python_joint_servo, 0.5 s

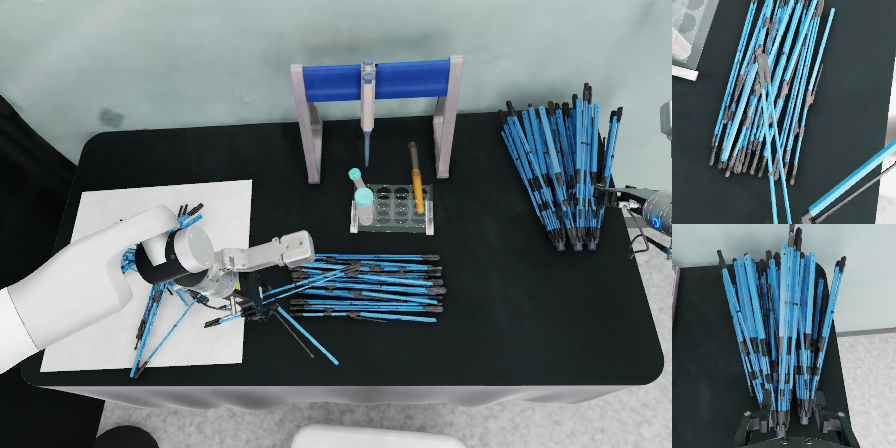R joints 40 69 -41 -98 101 46 -35, 531 -396 182, 64 -2 -77, -5 -100 -2, 40. L joints -97 61 117 -108 -49 44 -35, 367 190 102, 5 -27 -96, -97 -25 2, 31. Camera 152 -11 876, 42 10 -90, 3 -100 -9
right.servo_j([0.696, 1.207, -0.723, -1.705, 1.757, 0.797, -0.607])
right.gripper.move(0.040)
left.servo_j([-1.685, 1.071, 2.043, -1.888, -0.855, 0.767, -0.619])
left.gripper.move(0.031)

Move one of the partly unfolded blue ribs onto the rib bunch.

left.servo_j([-1.641, 0.806, 2.001, -1.781, -0.877, 0.756, -0.623])
left.gripper.move(0.000)
